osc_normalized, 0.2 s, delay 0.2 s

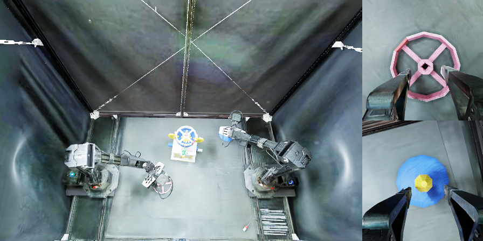R 292 -303 67, 48 -12 -87, -22 -98 2, 45. L -16 124 32, -30 -40 -87, -81 59 1, 44. Camera -230 48 1236, 46 -3 -89, 0 -100 3

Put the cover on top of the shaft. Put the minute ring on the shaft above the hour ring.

[0.015, -0.004, -0.030, 0.000, 0.000, 0.000, -0.48, -0.006, -0.015, -0.022, 0.000, 0.000, 0.000, -0.43]
